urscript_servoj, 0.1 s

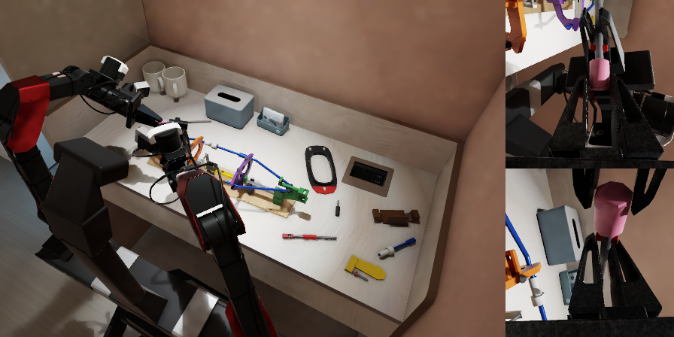R joints 60 123 -83 -32 -21 -70, 336 140 218, 78 62 -11, 26 -15 95, 6. L joints -5 98 -76 37 -65 -39, 295 168 234, 24 -89 -39, 11 -37 92, 15. Camera -192 -428 854, 57 35 -74, 52 -85 0
servoj([1.0410, 2.1472, -1.4425, -0.5544, -0.3596, -1.2156]) # right
rq_move(239) # right
servoj([-0.0837, 1.7062, -1.3321, 0.6510, -1.1349, -0.6795]) # left
rq_move(216) # left

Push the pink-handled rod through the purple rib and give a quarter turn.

servoj([1.0404, 2.1465, -1.4419, -0.5553, -0.3592, -1.2156]) # right
rq_move(207) # right
servoj([-0.0837, 1.7062, -1.3318, 0.6510, -1.1324, -0.6795]) # left
rq_move(255) # left
